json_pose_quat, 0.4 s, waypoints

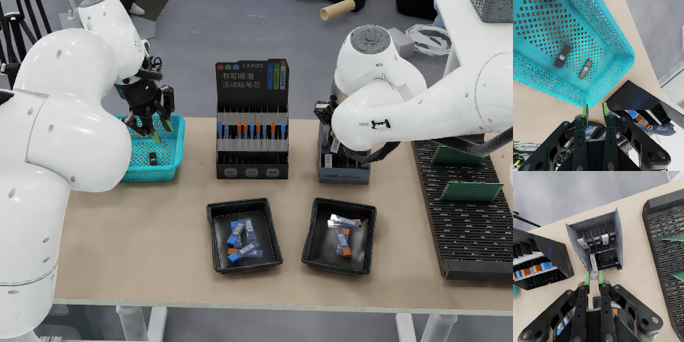R 627 -106 149, 42 3 -91, -21 -97 -13, 16. L 637 300 126, 5 -26 -96, 74 -64 21, 30. Camera -405 53 968, 74 2 -68, 3 -100 0
{"right": {"position": [0.627, -0.106, 0.149], "rotation": [0.042, -0.970, 0.117, -0.210], "gripper": 0.016}, "left": {"position": [0.637, 0.300, 0.126], "rotation": [0.131, 0.904, 0.405, -0.029], "gripper": 0.030}}

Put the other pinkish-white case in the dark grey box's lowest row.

{"right": {"position": [0.630, -0.141, 0.142], "rotation": [-0.008, -0.952, 0.023, -0.306], "gripper": 0.000}, "left": {"position": [0.657, 0.328, 0.092], "rotation": [0.059, 0.967, 0.249, -0.016]}}
